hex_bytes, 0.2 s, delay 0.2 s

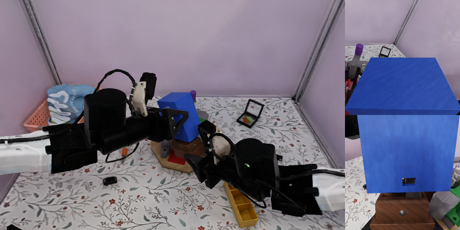R 57 458 386, -65 26 71, 73 -3 68, 52. L 3 363 424, 77 17 62, 62 -45 -65, 71. Camera 679, 0 65 76, 100 0 0

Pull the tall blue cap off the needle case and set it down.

8778007FD80284380EDFF8487DC7E1814760824AD7
